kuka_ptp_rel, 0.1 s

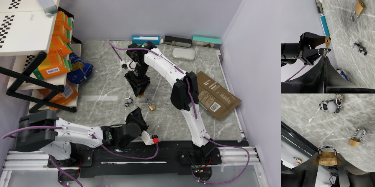R joints 37 133 130 -88 -19 -1, 298 -13 125, -21 25 -95, 59 -74 -32, 37. L joints -82 81 32 21 -41 77, 181 -15 149, 74 -58 -34, -21 28 -94, 2. Camera -202 26 943, 51 -5 -86, -3 -100 4

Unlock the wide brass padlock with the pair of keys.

R: GRIP(0.0)
L: PTP_REL {A1 1.49, A2 1.82, A3 0.28, A4 2.26, A5 2.34, A6 0.82}
L: GRIP(0.0)
